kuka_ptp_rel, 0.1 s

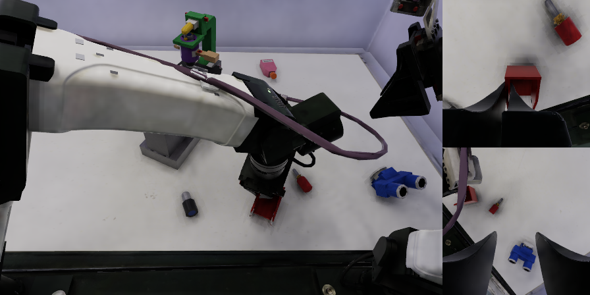R joints -24 75 76 -80 -44 -71, 244 -313 215, 42 57 -71, 79 -62 -3, 59. L joints -72 123 97 -45 -18 -42, 179 -123 43, 40 -19 -90, -44 -90 -1, 4. Camera -85 -25 483, 64 -4 -76, -3 -100 3

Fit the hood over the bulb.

R: PTP_REL {A1 1.33, A2 1.98, A3 0.51, A4 -0.14, A5 -1.23, A6 2.77}
R: GRIP(57.8)
L: PTP_REL {A1 -0.40, A2 -0.47, A3 -0.60, A4 -0.24, A5 -0.07, A6 -0.54}
L: GRIP(0.0)
